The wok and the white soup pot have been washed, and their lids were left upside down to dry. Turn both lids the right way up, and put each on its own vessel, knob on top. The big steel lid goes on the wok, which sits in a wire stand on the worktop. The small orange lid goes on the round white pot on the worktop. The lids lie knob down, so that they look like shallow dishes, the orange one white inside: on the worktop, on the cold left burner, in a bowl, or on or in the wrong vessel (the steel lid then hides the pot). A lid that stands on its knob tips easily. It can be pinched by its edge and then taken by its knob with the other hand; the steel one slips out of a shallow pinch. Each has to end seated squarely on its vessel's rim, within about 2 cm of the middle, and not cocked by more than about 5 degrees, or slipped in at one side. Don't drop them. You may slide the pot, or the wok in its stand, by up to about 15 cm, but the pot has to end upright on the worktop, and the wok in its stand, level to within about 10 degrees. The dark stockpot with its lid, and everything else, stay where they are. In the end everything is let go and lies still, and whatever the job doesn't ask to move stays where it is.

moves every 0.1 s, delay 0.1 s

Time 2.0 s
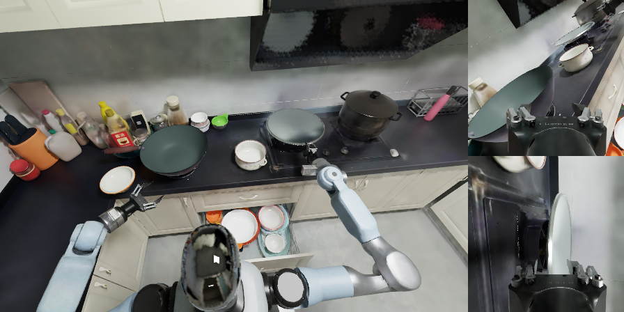C548 R588698444494532595499405532056e625690289 L413689377551528581563552442076e355697232

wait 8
R500502504
R500503509
R501507519
R501509527
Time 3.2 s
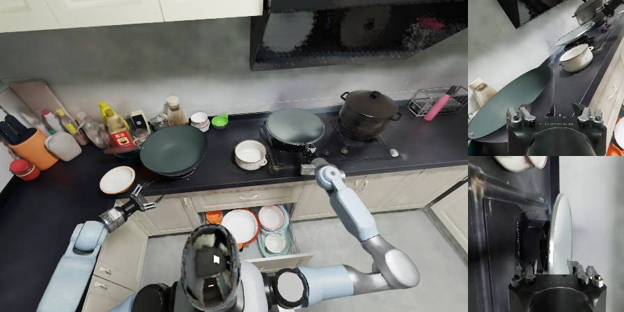C548 R587700447494532595499405532056e624690292 L413689378551528581563552442076e355697232

R501512532
R502512533
R503510526
R504507519
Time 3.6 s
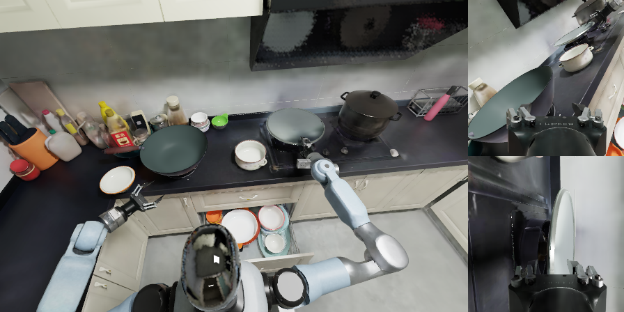C548 R586704459494532595499405532056e622690302 L413689378551528581563552442076e355697232

R504504512
R502503509
R502501505501500499460
R501500502501500499460
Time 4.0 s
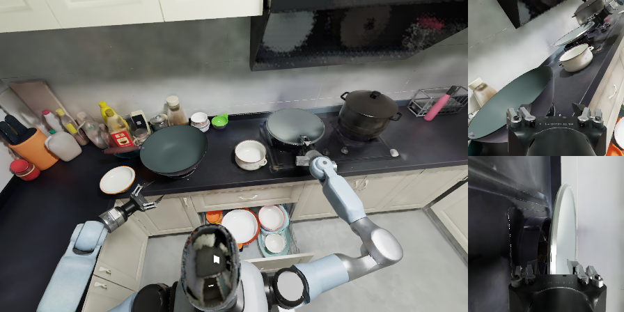C548 R587705464495531595499405531050e621690306 L413689378551528581563552442076e355697232

R502501500500500500460
R502500500500500500474
R502499500500500500487
R501498500500500500487
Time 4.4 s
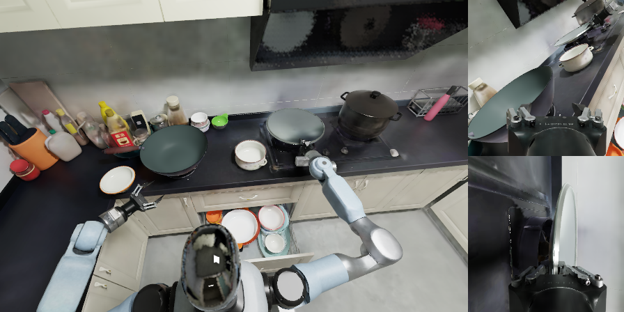C548 R587706464494531595498405531013e621690307 L413689378551528581563552442076e355697232

R501498500500500500487
R502499500
R502499500
R501499500
R501498500
R501498500
R501499500
hold
R501499500
R502498500
R502498500
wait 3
R501494500
R501490500
R500478500 L502499501
R498467499503500501490 L503499502501501500500
R488458490509497504490 L516495508504503501500
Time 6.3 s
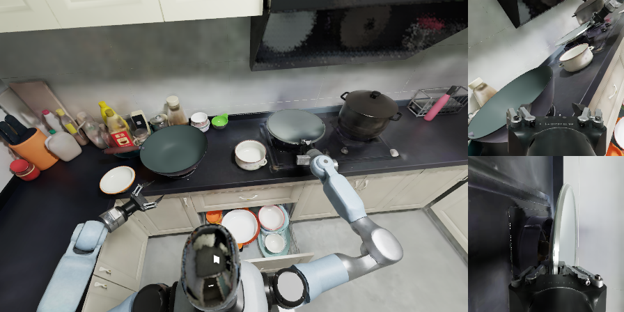C548 R587704463495534594498406534013e621690306 L413689378552528581563552442076e354697233

R479455480514495507490 L526492515506503502500
R470461471516493508490 L539490518507505503500
R463468467517491509490 L544489520508505504500
R459473466517490510490 L546488521508505504500
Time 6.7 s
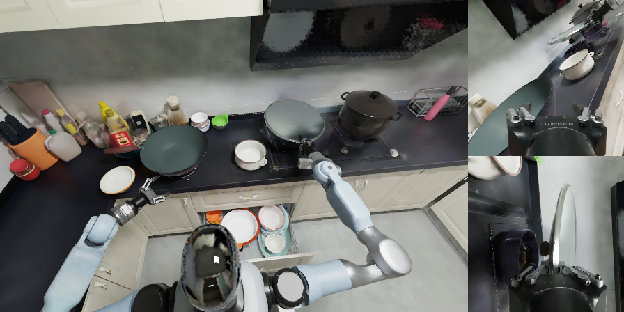C548 R580690454486516598507402517013e624690297 L425685385554522581558560445076e351695243

R459476467516490511490 L546488522508506504500
R458482468515490511490 L545488523508505504500
R457483469515490512490 L543488523508504503500
R455487470514489512490 L542488523508504503500
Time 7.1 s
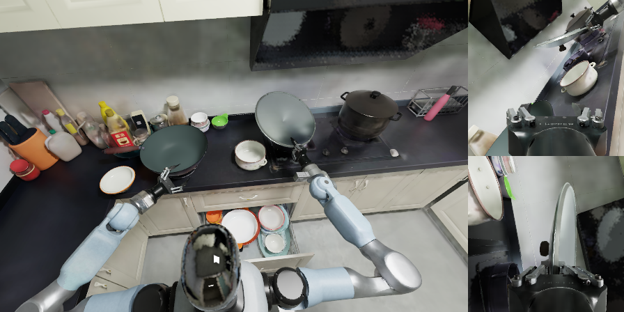C548 R567683443474494596520402499013e625690287 L441680393558516580551569449076e346692261

R454489471513488512490 L541488524508504503500
R454492473512488513490 L541487525508504503500
R453494475512488513490 L540486525507503503500
R450498476512488513490 L540486526507503503500
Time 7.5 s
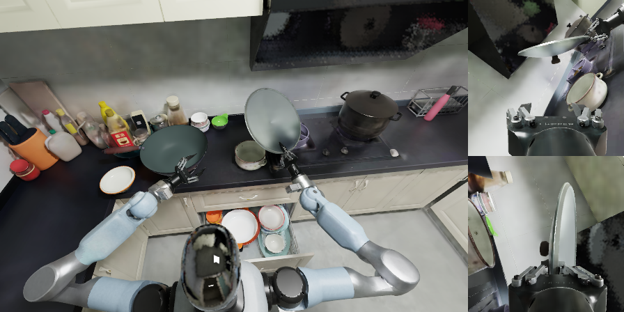C548 R547679430462468587541410485013e625691289 L462673403563508578544579457076e348688286

R450499476512488514490 L540484525508503503500
R450502477510487514490 L538484526508502502500
R451504479509487513490e487504548 L537483525508502502500
R459505484508489511490e484501547 L531487522506502502500
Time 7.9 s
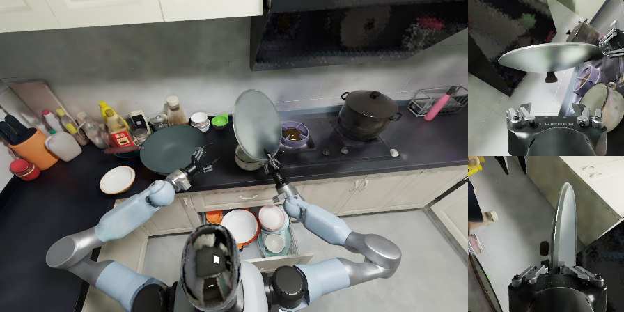C548 R527680421456447573561423481013e622694303 L479667413566501575539585465076e354685307

R465502487508491509490 L525488520505501501500
R477498491506494507490 L516491515504500501500
R486500495503496504490 L510495509
R496498498502499502490e495496510 L502497506
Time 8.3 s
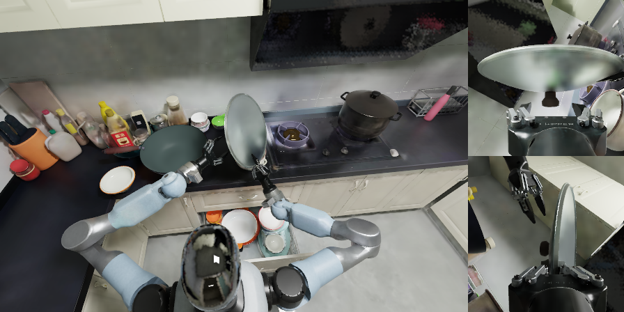C548 R514682416454437563571431483013e616695318 L489663419567498574536588470076e361683318

R499496498e497494506 L500498503
R500493498 L498499502
R501492499
R501493499
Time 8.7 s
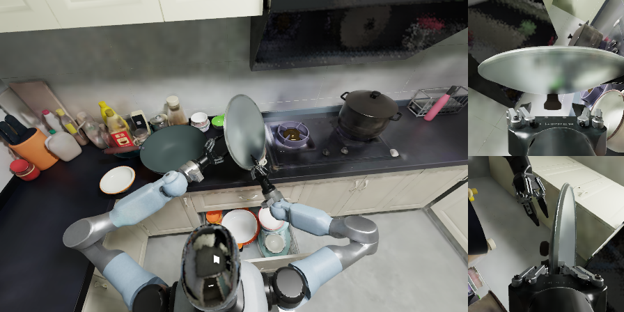C548 R514683416454437562571432483013e615695320 L490662419567497574536588470076e361682319

R500493499
R500494498
R500494498
R501494498
R501494498
R500493498
R500493498
R500493498
R501493498 L503501503
R501493498 L506502506
R500495499 L512504513
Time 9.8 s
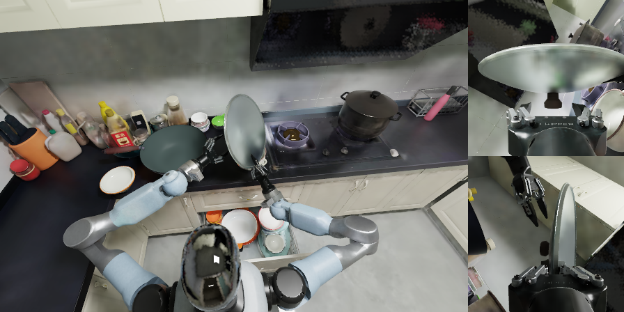C548 R514683416455436562571432482013e615695320 L490662420567497574536588470076e362682321

R500495499 L516506519
R500495499 L519508523
R500495499 L520507524
R500495499 L520505524
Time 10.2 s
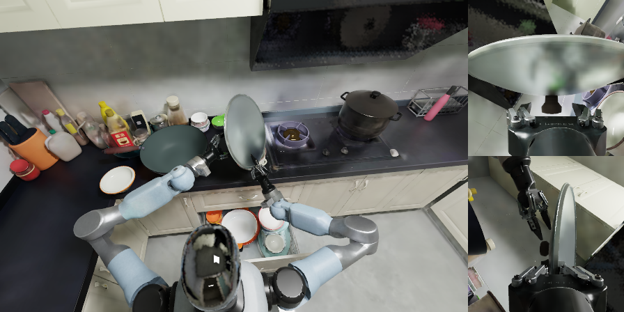C548 R514683416455436562571432482013e615695320 L497663428567497574536588470076e368682328

R500496499 L519502523
R500497499 L514502517
L509502512
L506502508
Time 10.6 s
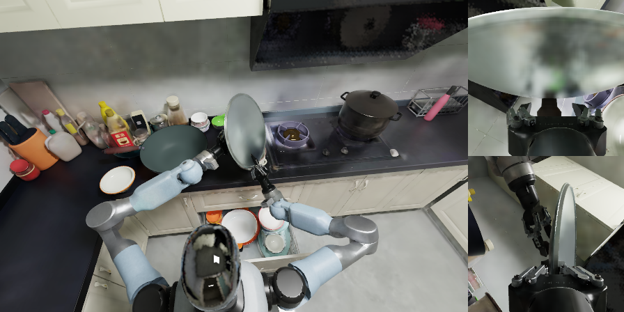C548 R514682416455436562572433482013e615694320 L503663435567497574536588470076e375681335

L505502506
L503502504500500499460
L502503502500500499460
L502503500499500500460
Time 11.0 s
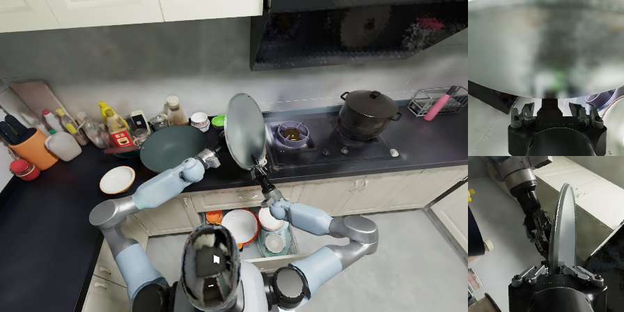C548 R514682416455435562572433482013e615694320 L505663437567497574537588471056e376681336

L502502499499501500460
L503505498499501501463
L503505498499501501463
L503505498499501501463
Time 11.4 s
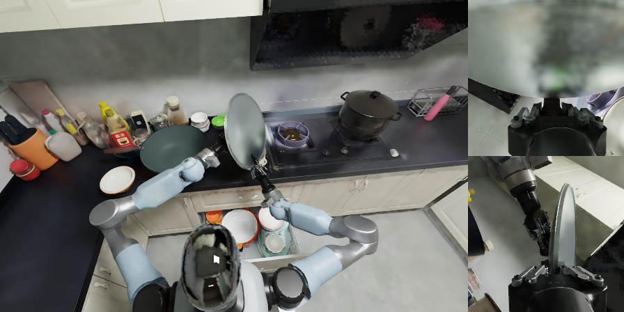C548 R514682416455435562572433482013e615694320 L504663438567496575538588471038e376681336

L503505498
L503505498
L503505498
L503505498
L503505498
L503505498
L503504498
L502504499
L502504499
L502504498
L502504498
L502504498
L502504498
L502504498
R501500500500500500540 L502504499
R501500500500500500540 L502504499
R501501501499500500535
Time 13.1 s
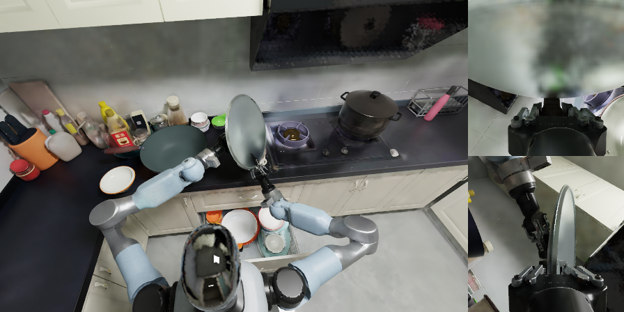C548 R514681415455435561572433481029e615694320 L505666437568499574535588468038e376681336

R500506502498500500516 L497487502503499498490
R500507502498500500505 L497485502503499497490
R499509502 L497487501502499498490
R500509503 L497488501
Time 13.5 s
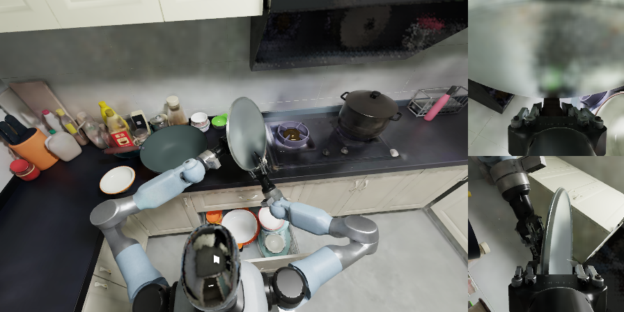C548 R514679415455434560573434481054e615694320 L506667437568500573535588468038e377682336

R500509503 L498488501502499498490
R500509503 L498487501502499498490
R503513499 L498487501502499498490
R505517495 L498488501502499498490
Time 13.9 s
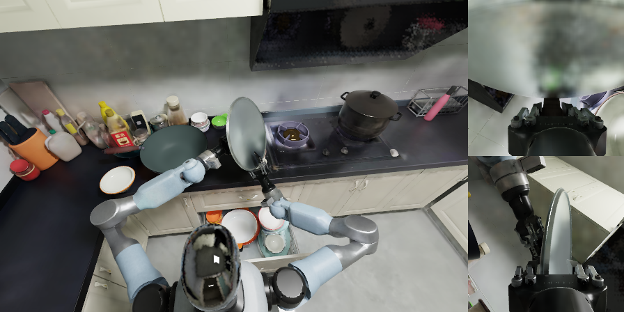C548 R514679415456434560573434481055e615694320 L506667437567500574535588468038e377682336

R511525486 L498487500503499498490
R515532479 L498487500503500498490
R518533476 L494484502504499501490
R518529475e508495482 L489481504505498504490
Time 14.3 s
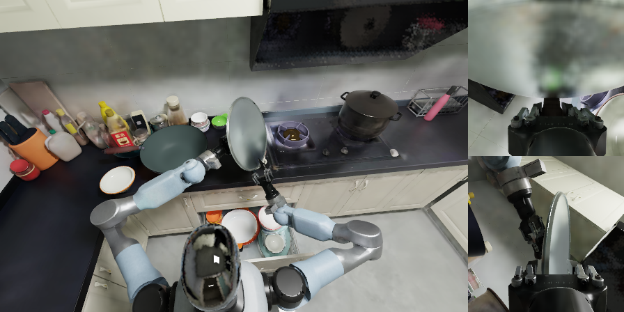C548 R519687408456434560573434481055e618695315 L506667437568500573535588468038e376681336

R516516476e508492480 L478469507510495511490
R512505477 L470460509514494518490
R513496477 L462455512516493520490
R511497477 L463455510516494520490
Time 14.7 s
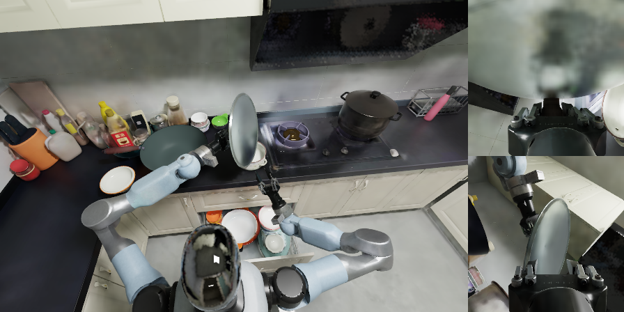C548 R526690398455434561572434481055e621693305 L499660438564505577516597481037e374672332

R511496477 L463461508515494521490
R511497477 L461464508515494522490
R511496477 L459467508515495522490
R512496477 L458469508514496522490
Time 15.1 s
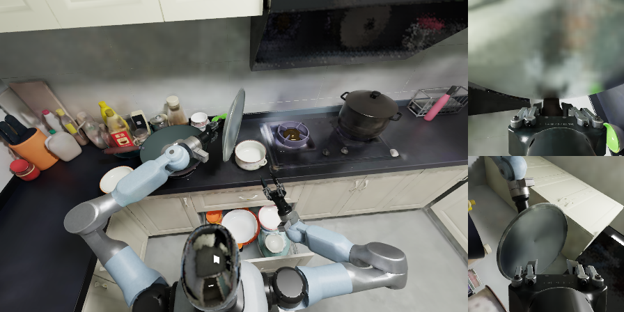C548 R531686388455434561572434481055e624691292 L485651441557511582482598500037e372660324

R511496478 L456474508513496522490
R510497480 L456476507512496522490
R506500487 L455481506511497522490
R503502493 L454483505512497523490
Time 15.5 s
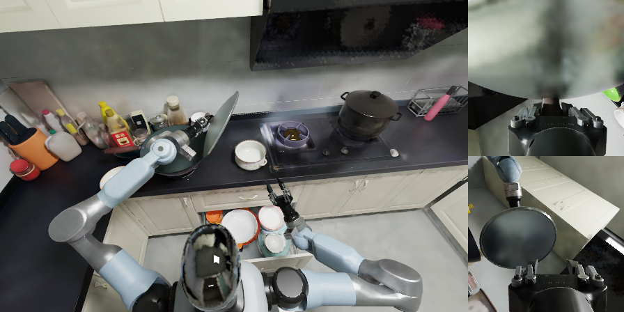C548 R536683380455434561572434481055e625689278 L469648443549517585448584513037e369654316

R500504498 L451488506511497523490
R500505500e500504495 L452492505510499523490
R499505500e500505496 L450496504509499523490
R500504500 L449498504509499523490
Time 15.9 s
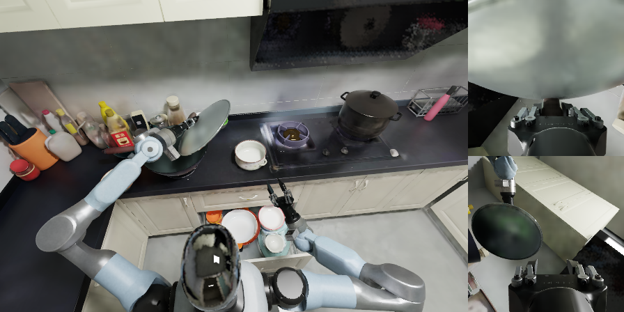C548 R536683379455434561572434481055e625689275 L451650445541523588421557522037e365652309

R499504501 L450503503508500523490
R499505501 L449507502507501523490
R499505501 L447511502507501523490
R500505501 L446513502507501523490
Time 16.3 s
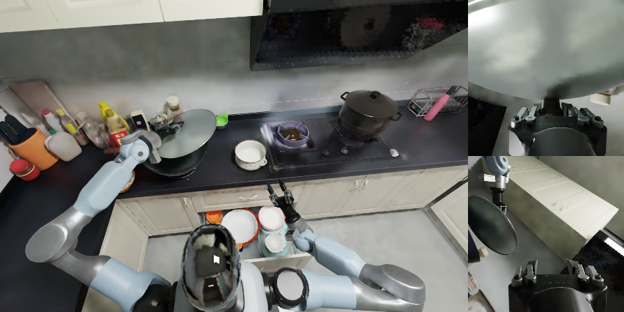C548 R536683379455434561572434481055e625690275 L430657446532529590406521527037e361654302

R500505501 L464519501504501515490
R500505501 L481522501502500506490
R500505501 L497517500
R500505501 L501511499
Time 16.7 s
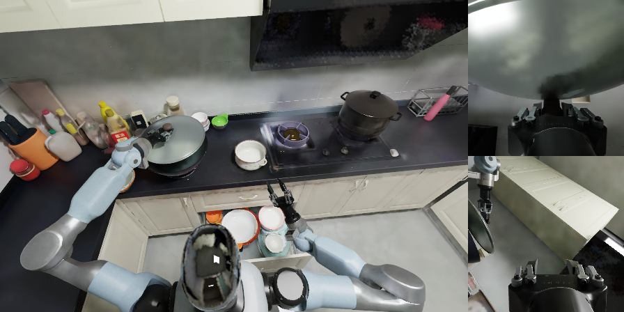C548 R536683379455434561572434481055e625690275 L416668447527532591404501528037e357658298

R500504501
R500503500 L500494501
L499491501
L499491501
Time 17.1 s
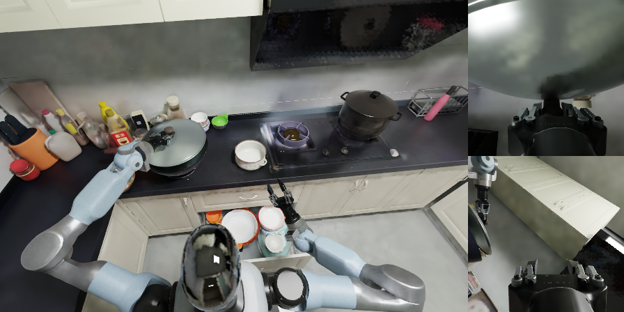C548 R536684379455435561572433482055e625690275 L417671446527532591404501528037e357659298

L499491501
L499491501
L499491501
L500492501
L500493500
L500496500
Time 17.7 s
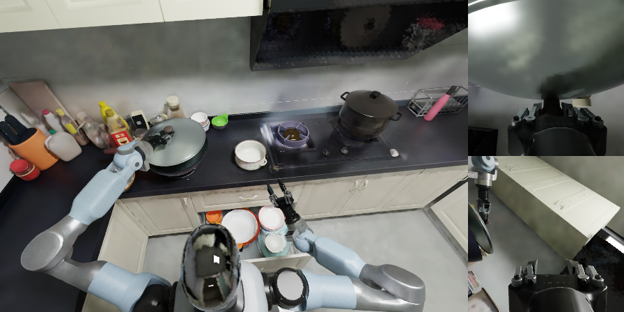C548 R536684379455435561572433482055e625690275 L416670447527531591404501528037e357659298

L500496500
L500496500
L500496500
L500496500
L500496500
L500497500
L500498500
hold
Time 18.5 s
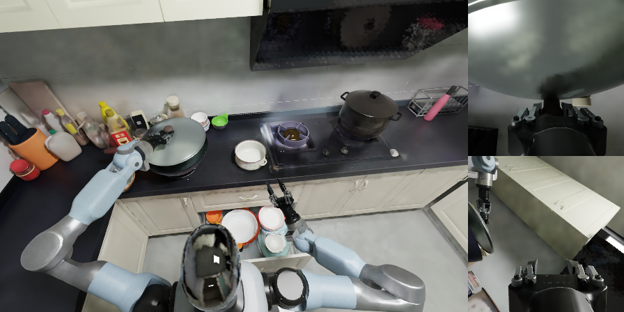C548 R536684379455435561572433482055e625690275 L416670447527531591404501528037e357659298

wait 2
L500506499
L499513499
L500523498498500501490
L500529498497500502490
L501524499
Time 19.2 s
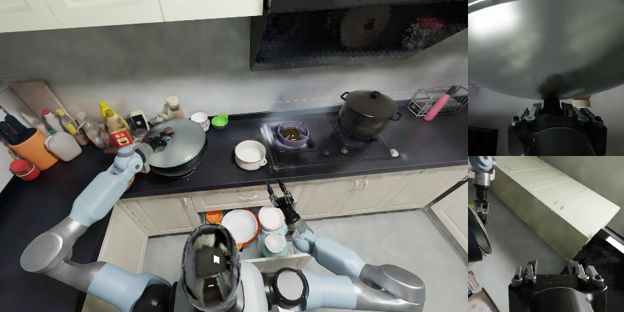C548 R536684379455435561572433482055e625690275 L416673446527530591404500528037e356661297

L500519499
L500514499
L500513500
L501511500
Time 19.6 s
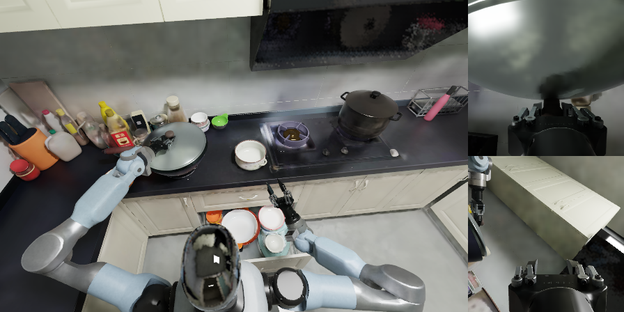C548 R536684379455435561572433482055e625690275 L416678446527531591404500528037e355662297

L501511500
L500508500499500501539
L500507500499500501539
L500507499498500500534
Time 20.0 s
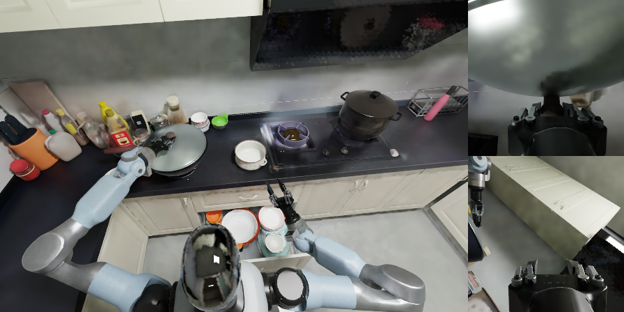C548 R536684379455435561572433482055e625690275 L416678446527530591404500528051e355663297

L499511499497500500515
L499511499
L500512499
L500512499
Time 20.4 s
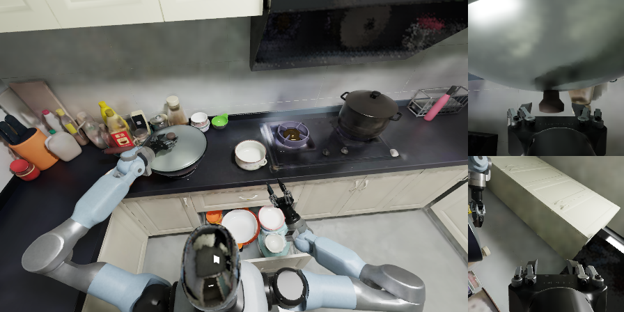C548 R536684379455435561572433482055e625690275 L416678446527530591404500528075e355662297

L500512499
L500512499
L500512499
L501510499
L501507499
L501504500
L501504500
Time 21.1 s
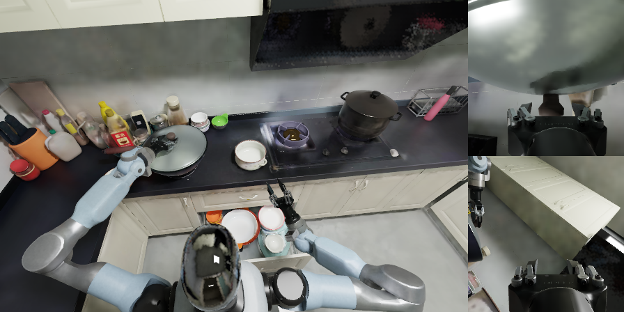C548 R536684379455435561572433482055e625690275 L416680446527531591404500528075e355663297

L501504500
L501504500
L501504500
L501503499
hold
L499496494
